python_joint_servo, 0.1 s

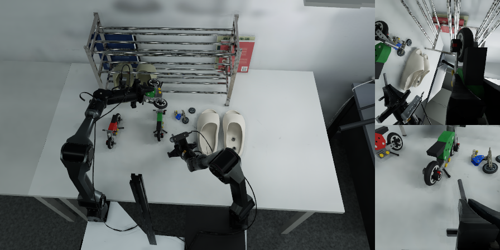R joints 48 107 -39 28 -32 -10, 318 -17 43, 70 40 -59, 47 -88 -4, 8. L joints -4 98 -82 -74 53 -8, 438 97 288, 47 -81 -35, 29 -23 93, 23. Camera -349 -123 1351, 51 4 -86, 6 -100 -1
right.servo_j([0.839, 1.865, -0.673, 0.487, -0.558, -0.175])
right.gripper.move(0.008)
left.servo_j([-0.064, 1.712, -1.437, -1.290, 0.929, -0.146])
left.gripper.move(0.023)

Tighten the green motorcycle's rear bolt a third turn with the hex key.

right.servo_j([0.865, 1.933, -0.668, 0.512, -0.669, -0.198])
right.gripper.move(0.000)
left.servo_j([-0.067, 1.706, -1.424, -1.298, 0.927, 0.014])
left.gripper.move(0.000)
